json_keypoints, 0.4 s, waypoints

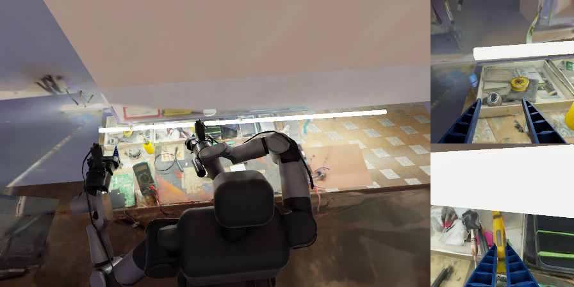R 498 105 57, 79 25 -56, 22 -97 -12, 10. L 434 476 130, 96 -1 -27, -3 -100 -5, 52. Camera -122 40 1145, 46 -2 -89, -9 -100 -2
{"right": {"points": [402.8, 75.5, 124.3, 494.4, 119.4, 58.8, 500.9, 90.5, 55.3]}, "left": {"points": [318.3, 477.2, 161.8, 433.0, 440.0, 127.8, 434.8, 511.9, 131.7]}}

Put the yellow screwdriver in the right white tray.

{"right": {"points": [403.2, 76.1, 121.7, 492.3, 128.6, 56.3, 502.7, 82.4, 50.8]}, "left": {"points": [318.5, 476.9, 162.2, 433.1, 439.9, 128.1, 435.0, 511.5, 132.0]}}
